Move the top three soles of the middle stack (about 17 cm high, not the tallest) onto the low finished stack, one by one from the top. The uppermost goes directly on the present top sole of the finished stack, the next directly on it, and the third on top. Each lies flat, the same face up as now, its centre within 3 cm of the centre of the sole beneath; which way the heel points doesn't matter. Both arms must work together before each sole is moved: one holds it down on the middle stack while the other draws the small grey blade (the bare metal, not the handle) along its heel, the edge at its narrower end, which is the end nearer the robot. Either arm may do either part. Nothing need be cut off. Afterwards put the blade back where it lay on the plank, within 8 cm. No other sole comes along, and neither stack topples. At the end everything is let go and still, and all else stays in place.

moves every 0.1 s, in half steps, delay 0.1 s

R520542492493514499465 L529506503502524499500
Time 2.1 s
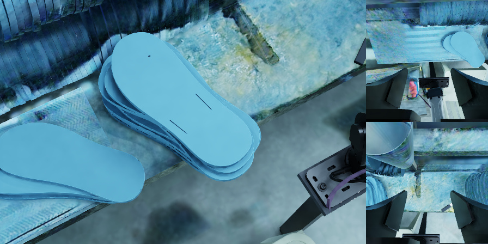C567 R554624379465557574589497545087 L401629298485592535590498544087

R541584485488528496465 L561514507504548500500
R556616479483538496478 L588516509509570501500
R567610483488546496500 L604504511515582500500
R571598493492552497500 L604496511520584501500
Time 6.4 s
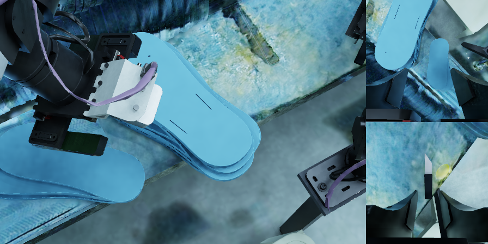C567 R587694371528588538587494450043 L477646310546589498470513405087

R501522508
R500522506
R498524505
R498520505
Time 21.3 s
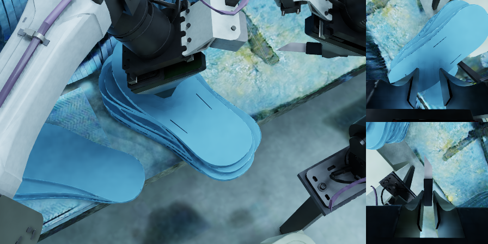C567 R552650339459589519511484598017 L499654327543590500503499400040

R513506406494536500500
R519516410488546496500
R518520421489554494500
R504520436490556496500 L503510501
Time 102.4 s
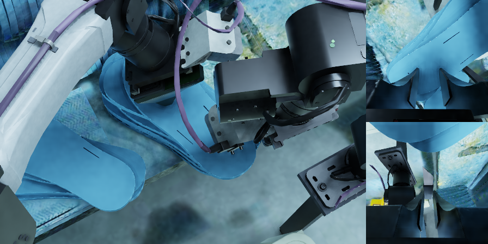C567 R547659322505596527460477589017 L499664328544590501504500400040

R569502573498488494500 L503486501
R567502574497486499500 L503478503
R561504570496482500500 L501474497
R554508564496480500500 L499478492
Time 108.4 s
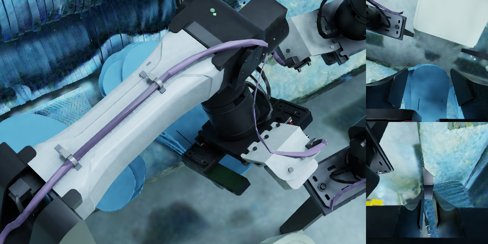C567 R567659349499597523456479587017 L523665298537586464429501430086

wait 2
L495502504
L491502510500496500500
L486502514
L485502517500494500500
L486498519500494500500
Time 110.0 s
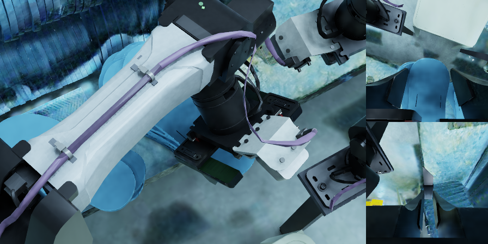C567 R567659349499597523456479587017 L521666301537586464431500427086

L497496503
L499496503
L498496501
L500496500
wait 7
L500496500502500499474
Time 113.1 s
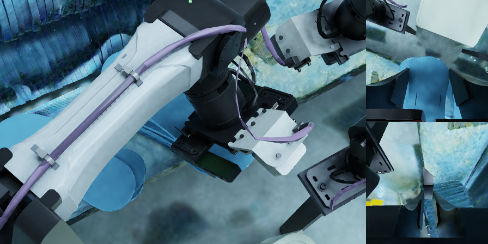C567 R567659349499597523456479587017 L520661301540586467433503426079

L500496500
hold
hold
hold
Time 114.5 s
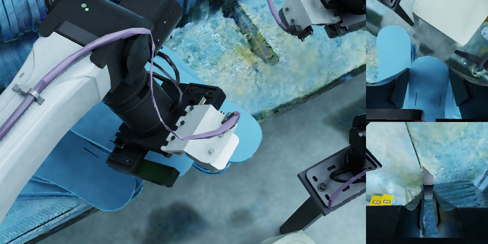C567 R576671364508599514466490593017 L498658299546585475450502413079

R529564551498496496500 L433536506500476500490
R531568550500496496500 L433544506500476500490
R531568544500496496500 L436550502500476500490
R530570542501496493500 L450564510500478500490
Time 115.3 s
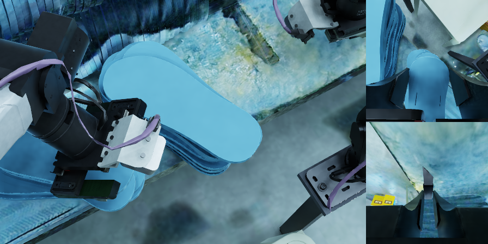C567 R584692375511599508468496595017 L479669298550585485473499404079

R513530516502496495500 L505576524503494501490
R515528509500496494500 L506568521
R512526504500496496500 L506564519
R512526502500496496500 L504564516
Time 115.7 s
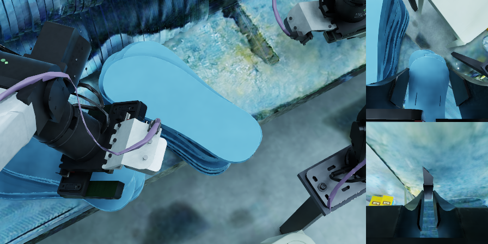C567 R585696377511599510467494594017 L480675301551585489476502403079

R511526500498496494500 L504566509
R509524501498498494500 L502564506494498502490
R509516501 L502554504
R508510499 L501552502
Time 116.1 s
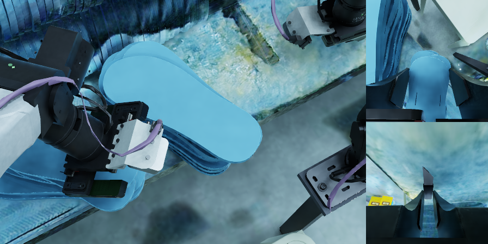C567 R585699377511599510467494594017 L480679302551585490477503403079

R510506498 L503552501494500502490
R509506496 L502556499493500503490
R508506494496498495500 L502556499493500503490
R510506494496498495500 L501552497493500503490
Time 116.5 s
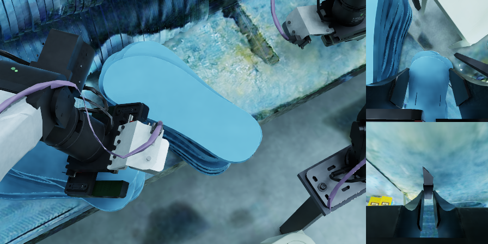C567 R585699378511599511467493594017 L481681303552585491477503403079

R508506494 L501546497494502502490
R507504495 L500542496494502502490
R504502498 L500540496493502503490
L500540494493502503490
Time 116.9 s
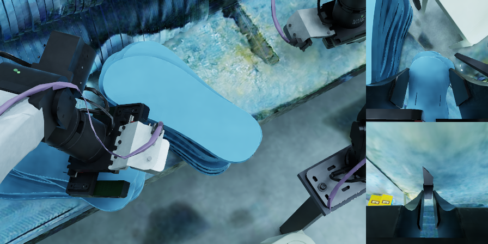C567 R586700377513599510466495594017 L481682303552585491477504403079

L500540494493502503490
L500534494494502502490
L501518497
L501506502
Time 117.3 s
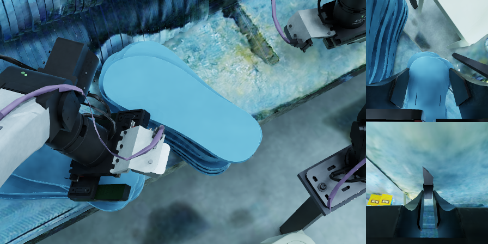C567 R586700377513599510466495594017 L480686302551585488477500403079

hold
hold
hold
hold
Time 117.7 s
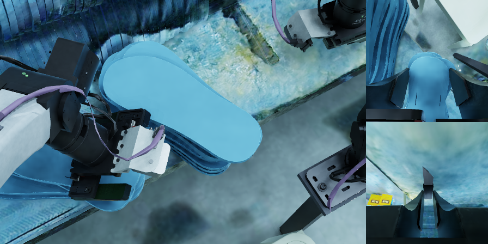C567 R586700377513599510466495594017 L481686303551585489477501403079

R500500500500500500526 L499502498499500503514
R500500500500500500526 L499502498499500503509
R500500500500500500518 L499500498499500503508
hold
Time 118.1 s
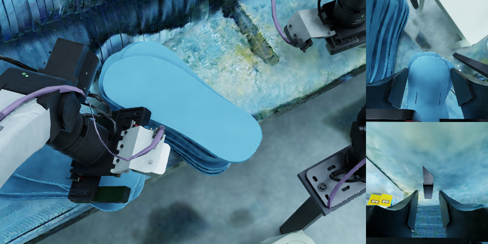C567 R586700377513599510466495594041 L481687303551585489477501403085

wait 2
L497486499
L497472499
R498480501 L491444489
R497460499 L486418482
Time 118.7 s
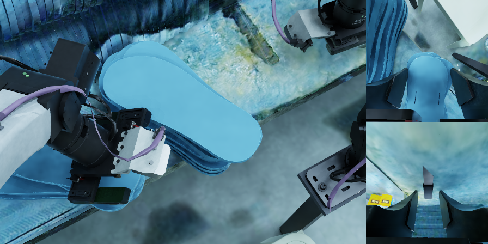C567 R586700377513599510466495594042 L480686302550585487477499403086

R495434498 L473392487
R493408499 L460374493
R488384498 L450366503
R487378490 L441370503
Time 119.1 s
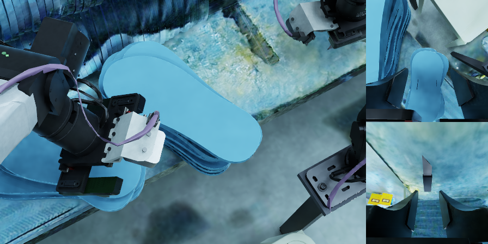C567 R586693378513599510466495594042 L478673303551586489477500403086

R490410480 L455408490
R491446473 L472452479494504500500
R493474473493502499500 L486488471490504502500
R494478479 L490494480492502501500
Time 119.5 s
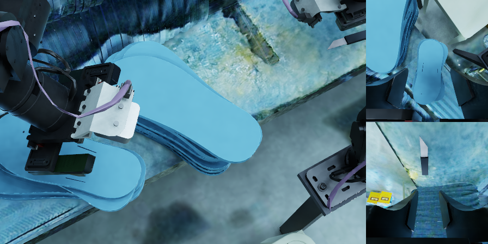C567 R586683378513599511465494594042 L473660305551586491478503403086

R493478488 L491494489
R494478490 L493494492
R494478496 L494494496
R496482502 L496492500
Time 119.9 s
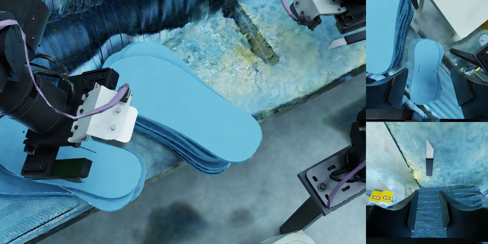C567 R585682376513599508465497594042 L472660303551585488477500403086

R499490503 L499494503
L500494504
hold
hold
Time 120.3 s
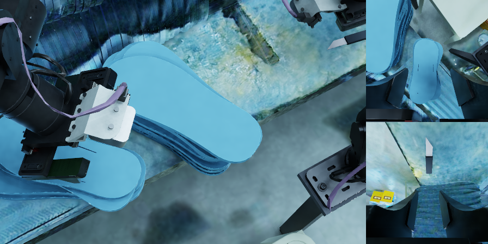C567 R585680376513599509466496594042 L472659303551585488477500403086

hold
hold
hold
hold
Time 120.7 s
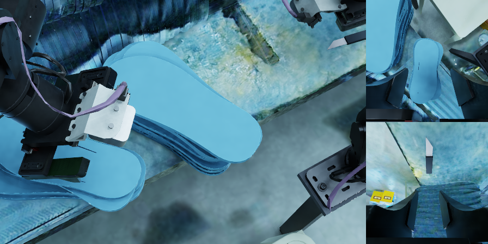C567 R585680376513599509466496594042 L472659303551585488477500403086

hold
hold
hold
hold
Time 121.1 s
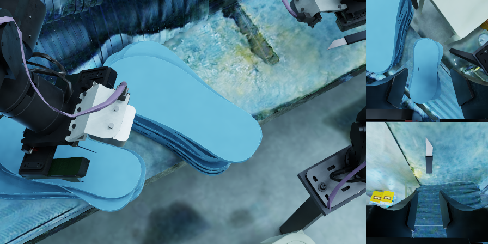C567 R585680376513599509466496594042 L472659303551585488477500403086

hold
hold
hold
hold
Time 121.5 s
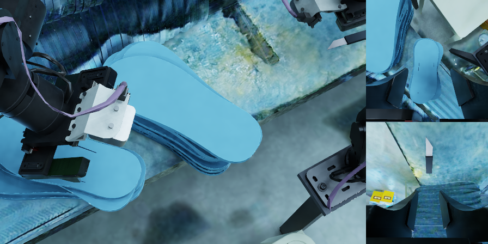C567 R585680376513599509466496594042 L472659303551585488477500403086

done
